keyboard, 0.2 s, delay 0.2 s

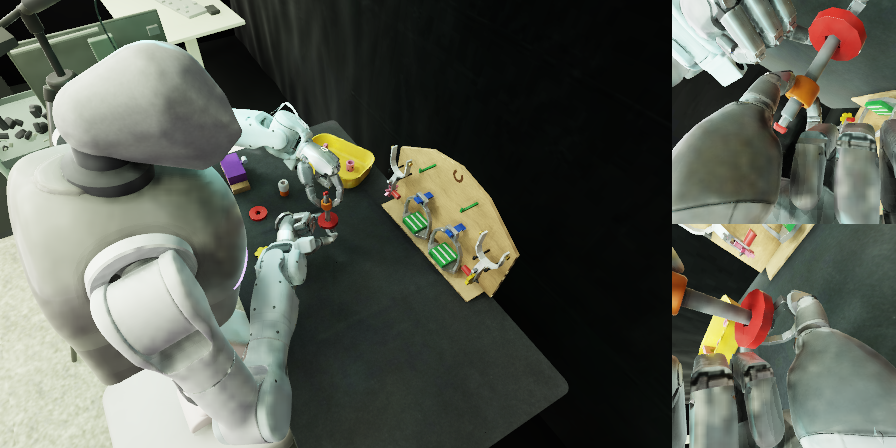R -27 828 672, 85 7 52, 51 9 -85, 64, tips -57 -60 202, -56 -139 201, -27 -79 96, -7 -82 91, 12 -87 82. L -29 753 680, 7 80 -59, 100 -3 8, 25, tips -49 78 194, -50 114 195, -26 79 97, -7 82 92, 11 86 82. Camera 926, 0 78 63, 100 0 0

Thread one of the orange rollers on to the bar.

R> x43 L> f10 x25
